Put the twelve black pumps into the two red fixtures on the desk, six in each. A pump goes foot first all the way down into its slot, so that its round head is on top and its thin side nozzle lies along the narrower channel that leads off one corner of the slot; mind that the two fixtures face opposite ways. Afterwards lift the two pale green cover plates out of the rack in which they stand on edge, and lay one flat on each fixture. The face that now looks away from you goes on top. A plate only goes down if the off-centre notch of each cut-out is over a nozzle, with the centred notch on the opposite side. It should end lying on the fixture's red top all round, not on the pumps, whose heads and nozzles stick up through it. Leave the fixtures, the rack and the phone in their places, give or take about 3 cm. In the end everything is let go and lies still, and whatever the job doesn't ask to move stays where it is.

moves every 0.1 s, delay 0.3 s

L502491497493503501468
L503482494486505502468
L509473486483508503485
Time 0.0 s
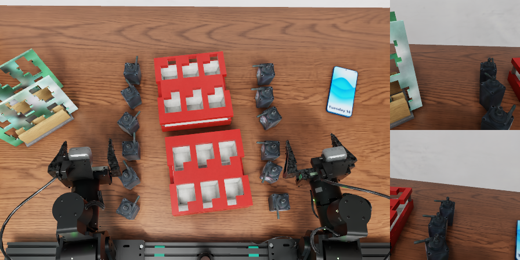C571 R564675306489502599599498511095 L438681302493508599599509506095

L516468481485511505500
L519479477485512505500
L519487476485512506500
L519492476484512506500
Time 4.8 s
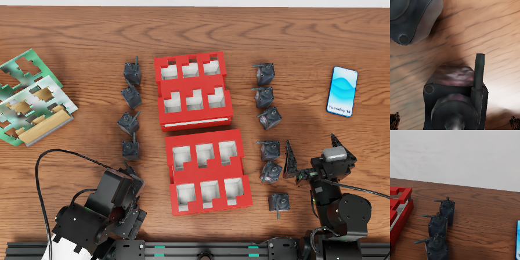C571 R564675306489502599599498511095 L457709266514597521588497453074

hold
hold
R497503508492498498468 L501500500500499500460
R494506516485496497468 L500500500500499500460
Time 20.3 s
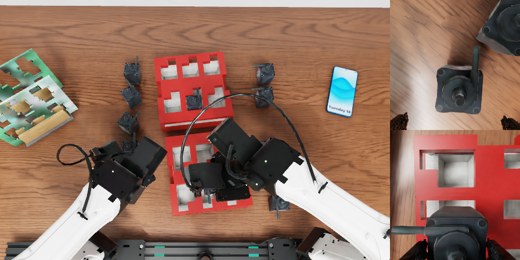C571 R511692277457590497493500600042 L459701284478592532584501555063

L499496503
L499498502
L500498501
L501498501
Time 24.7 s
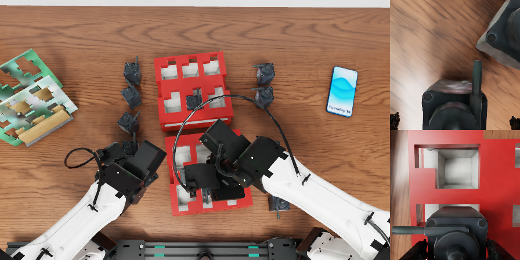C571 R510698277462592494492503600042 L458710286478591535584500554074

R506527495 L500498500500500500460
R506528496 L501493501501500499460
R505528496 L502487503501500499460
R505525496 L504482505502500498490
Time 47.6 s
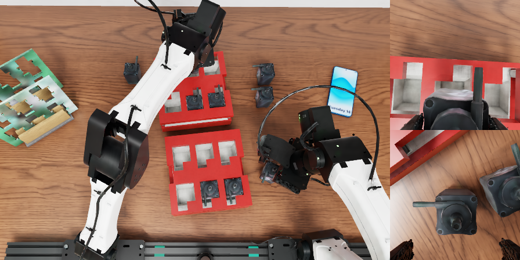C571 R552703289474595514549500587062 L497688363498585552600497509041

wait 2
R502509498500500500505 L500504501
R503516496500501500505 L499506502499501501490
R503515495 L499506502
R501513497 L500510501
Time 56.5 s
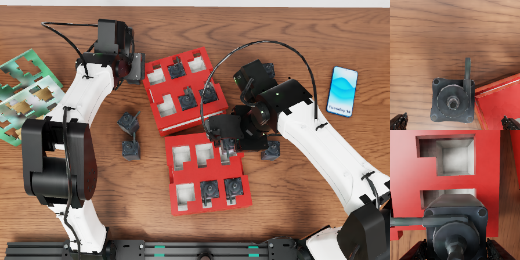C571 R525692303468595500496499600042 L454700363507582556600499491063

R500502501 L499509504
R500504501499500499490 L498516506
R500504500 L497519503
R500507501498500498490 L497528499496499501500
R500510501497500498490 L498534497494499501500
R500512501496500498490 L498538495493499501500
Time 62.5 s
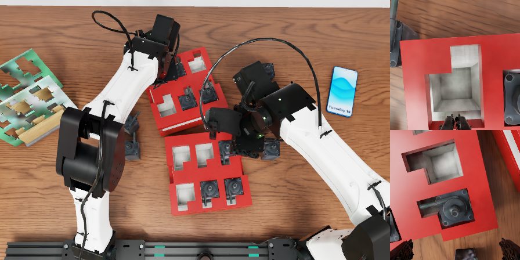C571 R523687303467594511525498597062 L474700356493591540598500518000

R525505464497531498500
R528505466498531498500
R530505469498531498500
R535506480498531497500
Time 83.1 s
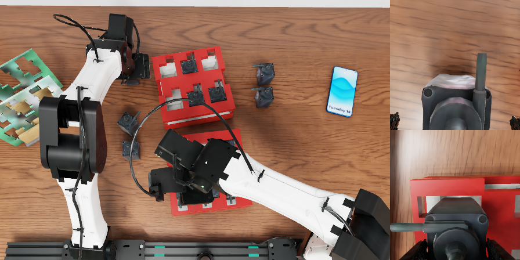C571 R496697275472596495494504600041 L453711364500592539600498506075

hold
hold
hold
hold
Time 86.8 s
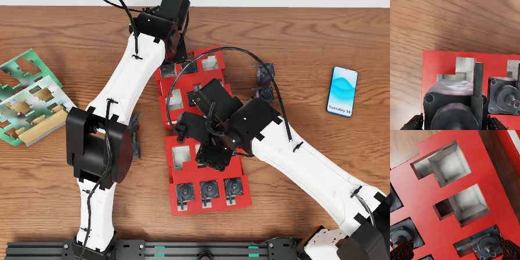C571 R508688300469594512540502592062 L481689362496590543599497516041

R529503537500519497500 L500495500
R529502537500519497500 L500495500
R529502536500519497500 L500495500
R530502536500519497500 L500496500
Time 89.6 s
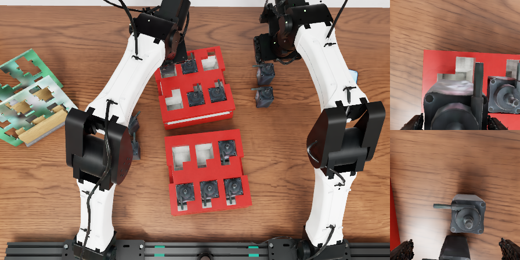C571 R549696367495595532600503507062 L481688362496590543599497516041

R507516495497503497500
R507514495497503497500
R507513495498503497500
R507513495498503497500
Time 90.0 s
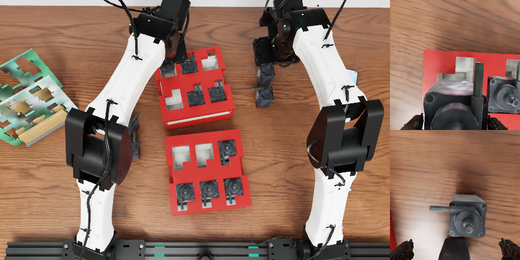C571 R549699367495595531600503506062 L481688362496590543599497516041

R507513495497502496500
R506508496498502497500
R505505498
R503505498
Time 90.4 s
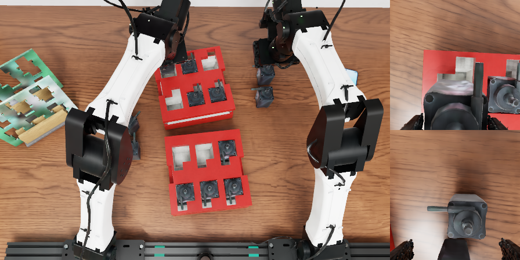C571 R550701367496595531600502505062 L481688362496590543599497516041

R502502499
hold
hold
hold
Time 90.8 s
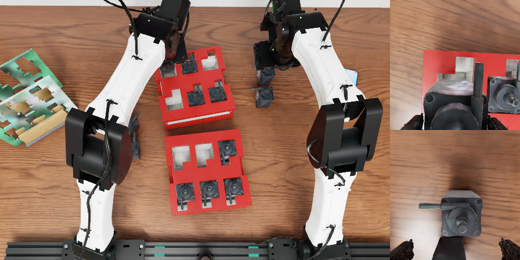C571 R551702366499596529600500503062 L481688362496590543599497516041

hold
R503508498500502500513 L501502501
R505516495500503500513 L501504501
R506514493499503500507 L501504501
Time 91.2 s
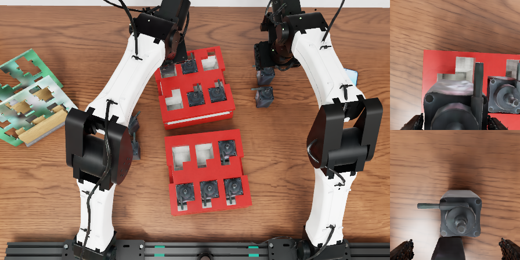C571 R551703366499596529600500503062 L481688362496590543599496516041

R504509496 L501508501499500500490
R502503501 L501511501
R500504500 L501513501498500500490
R500502499 L501514500497500501490
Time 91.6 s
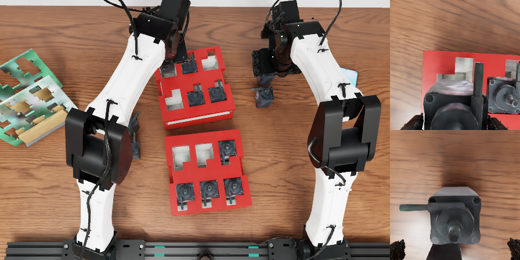C571 R553710364500596527600500501074 L481688362496590543599496516041

R499501501 L500516500496500501490
R498500504 L500517500496500501490
R497502505 L500518500496500501490
R497504505 L500520500496500501490
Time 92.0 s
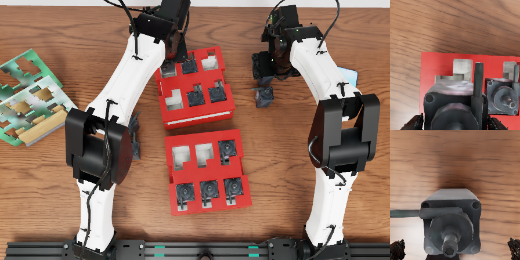C571 R553713364500596528600500500075 L481688363497590544599496516041

R496506505 L500521500496500502490
R497504505 L500521500496500502490
R496501504 L500521500496500502490
R496498505 L499520500496500502490
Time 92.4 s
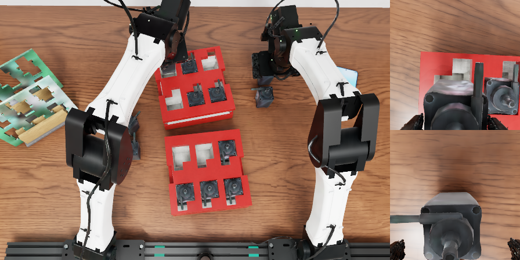C571 R553713365500596529600500500075 L481688363497590544599495516041

R496497505 L499520500496500502490
R496497505 L499519500496500501490
R496497505 L499513500
R497497505 L500506500
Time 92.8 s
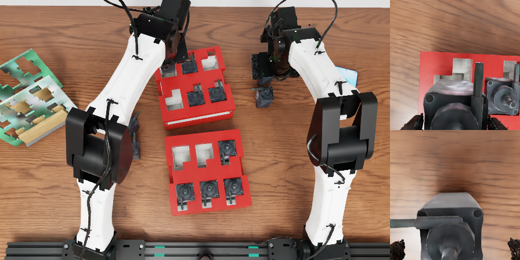C571 R553715365500596528600500500075 L481689363497590543599496516041

R498496505
R499496504
R499497503
R499498501
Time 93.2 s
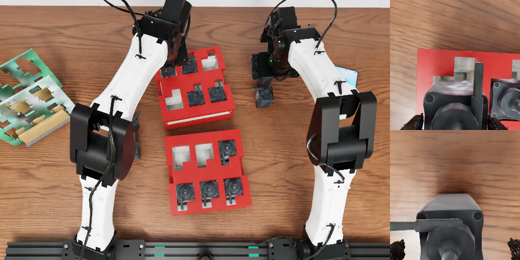C571 R553715366500596528600500500075 L481693363496591541599497516041

hold
hold
hold
R499500499 L500508499
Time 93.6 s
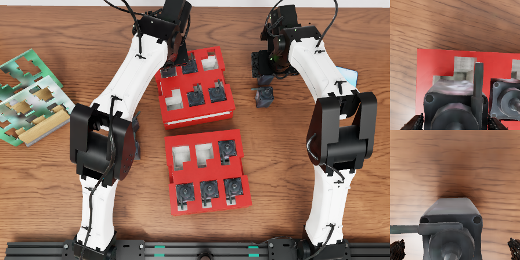C571 R553714366500596529600500499075 L481693363496591540599497516041

R497500499 L499515499
R497500499 L498523496
R497500499 L498525495
R497500499 L499523496
R498500499 L499522497
R498500499500499500460 L499517497
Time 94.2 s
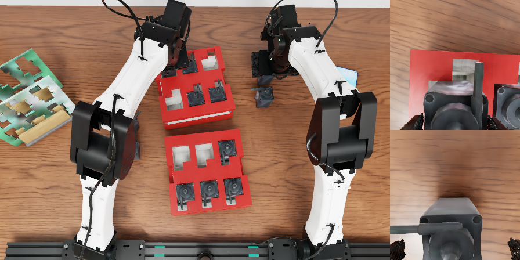C571 R553714366500596529600500499075 L481698363497591541599496516041

R499500499500500500460 L498515497
R499499499500500500460 L499509497499500501523
R500499499500500500460 L498507496499500501523
R500486503502500500460 L498505497499500501519
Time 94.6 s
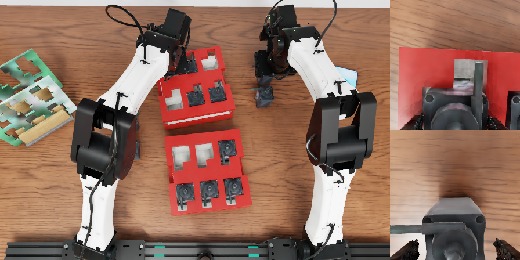C571 R552714366500596529600500499048 L481704363497591542599496516041

R499474507503500500460 L491503495497499503500
R499460506503497500490 L492487498499499503500
R498451507505494501490 L493471502501499502500
R496447500504486501490 L493453503501499502500
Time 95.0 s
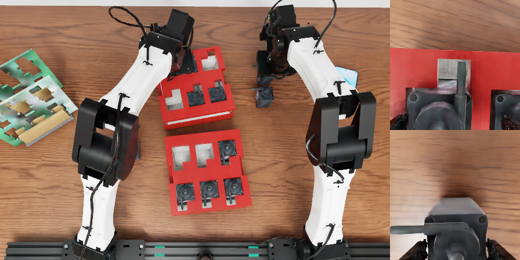C571 R552713366500596529600500499042 L484704364499590543599494515062

R494441496505479501490 L494438505502500501500
R488439491506475501490 L490453496502501500500
R484437486508473502490 L486477486501501501500
R485444488508477502490 L484492481
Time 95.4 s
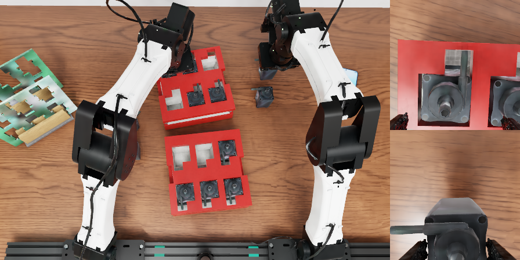C571 R552704366500596527600499505042 L483697362498592539599496515062

R480452481507477503490 L484489477500501501500
R476461472505476503490 L484484475501501500500
R479470470502479503490 L485482478
R479476468501480503490 L483483475502501499500
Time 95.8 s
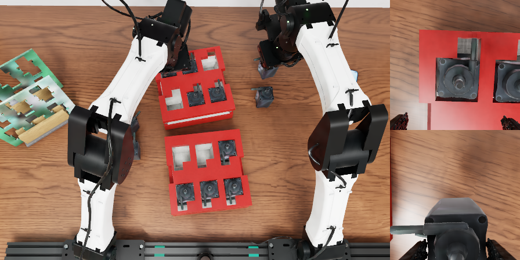C571 R548692361494596527596498528042 L481694357496593536599498514062

R481481470502481503490 L481487468501502499500
R480482468502480502490 L478490460
R483480475503484503490 L483487471
R482479476504483503490 L484488470501502499500
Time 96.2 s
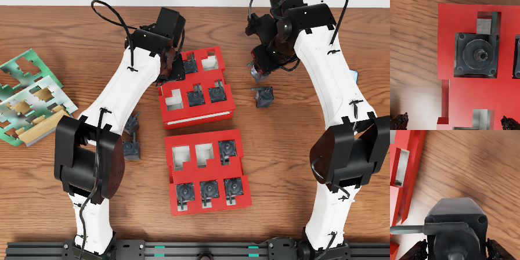C571 R543687354489596526590499543042 L477693350496594535599499514062

R482481474503483503490 L482491467501503499500
R479482470503481503490 L479494460500503499500
R482483475503484504490 L484491471
R483482475503484504490 L485491471501502499500
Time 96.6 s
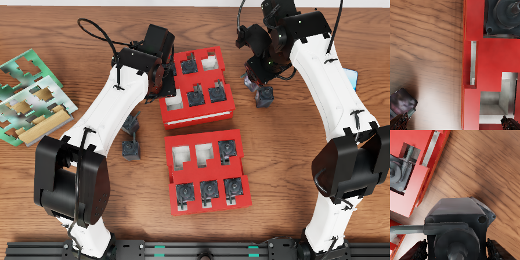C571 R538686346486596524583499556042 L472693339497594534599499513062

R483483474503483504490 L484495467500502499500
R480483470503481503490 L480497460499502499500
R483484474502484504490 L484494470
R483483473502484504490 L485494470501503499500
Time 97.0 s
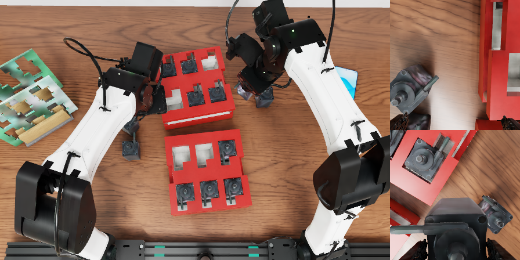C571 R533684339482596521573499569042 L466694326498595531599499511062

R483485470501483503490 L484497466
R480485465501481503490 L481499460499503500500
R485486471501485504490 L486497472
R484485468501483504490 L490508480
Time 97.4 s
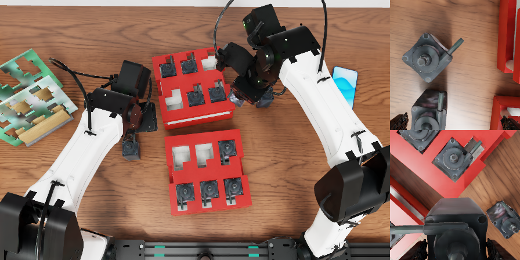C571 R528682333479596520563498577042 L462694317499595530599498510062

R481485463501480503490 L492521482499502500500
R481486464500481503490 L493520484
R479485463500479504490 L494509489
R480485461500478504490 L497499496
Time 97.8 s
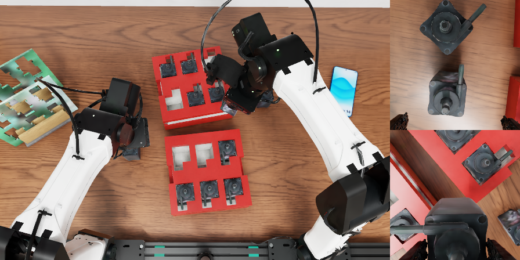C571 R522680324476596516549498587042 L458697308499595530600498508062

R483487465500481503490 L497496498
R481489462501480504490 L497496498
R480493460500478503490 L497496498
R484494465500481503490 L497496498
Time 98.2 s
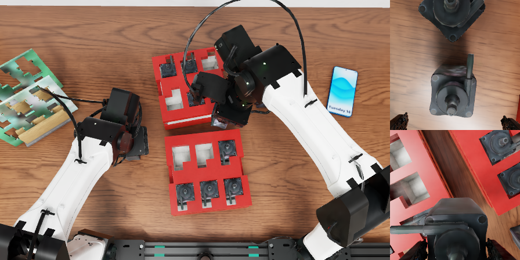C571 R515678316473596512533498594042 L458700306499596528600499508062

R489506474500481504490 L498497498
R496515481500482503490 L499499498
R497518484500482503490
R497511485500485504490
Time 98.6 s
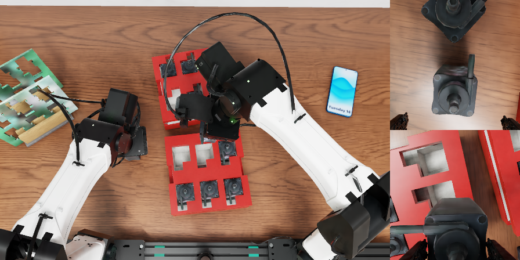C571 R509679307471596506515498599042 L457699306499595530600498507062

R498508488499489504490
R499507490499493504490
R499507491499494504490
R499506491499495504490
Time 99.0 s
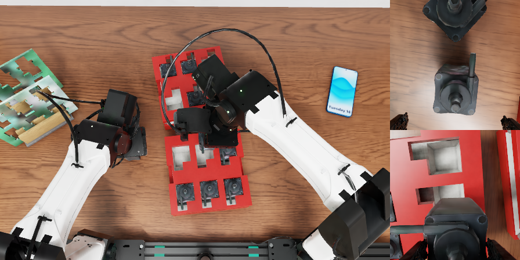C571 R509686304471596503502498600042 L457699306500595530600498507062

R499505492499496504490
R499504492499496504490
R499504491499497504490
R499504491499497504490
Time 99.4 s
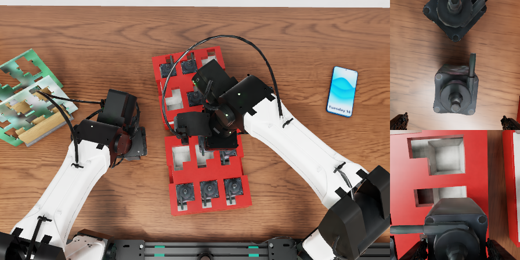C571 R509690304471596502499497600042 L457699306500595530600498507062

R500502491499497503490
R499498492499497503490
R499496492499497504490
R499496493499497504490
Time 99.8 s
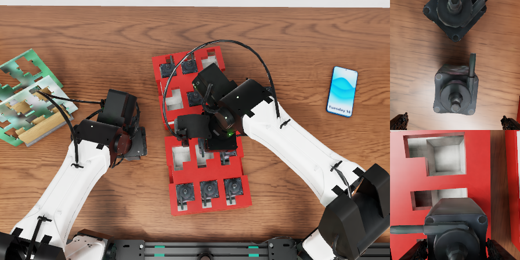C571 R509693304471596502498497600042 L457699306500595530600498507062

R499496492499497504490
R499495493499497504490
R499494494500497503490
R499493496500498503490
R500496498
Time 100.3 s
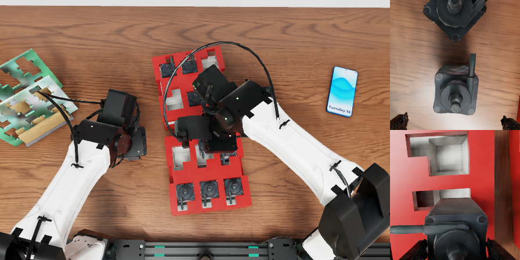C571 R509694303470595500497499600042 L457699306500595530600498507062

hold
hold
hold
hold
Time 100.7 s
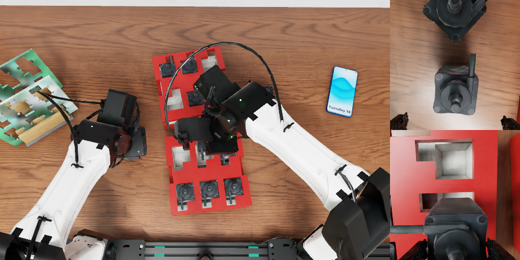C571 R508692302467594500495498600042 L457699306500595530600498507062

hold
R500503500500501498490 L500509497499501499513
R499505501500502497490 L500517494499502499513
R500505502501502497490 L500516496500502500506
R500508502500502497490 L501513500
